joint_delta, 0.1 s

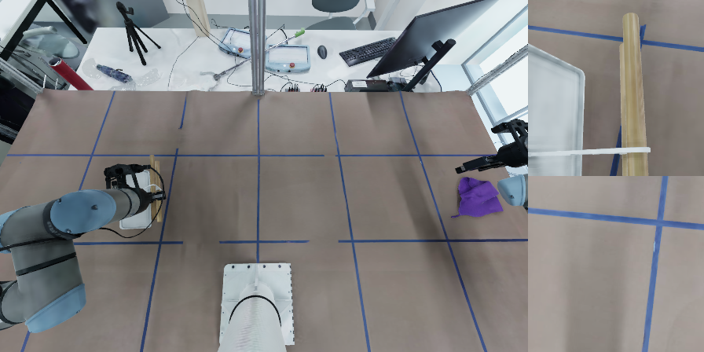R joints 85 -100 99 -80 138 4, 437 -780 193, 2 7 -100, 11 -99 -7, 88. L joints -25 -91 -134 -86 -86 -83, 353 350 187, 32 15 -93, 21 -97 -8, 16. Camera 191 -19 814, 35 -2 -94, -2 -100 1

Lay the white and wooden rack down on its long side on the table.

L495476560698554626484
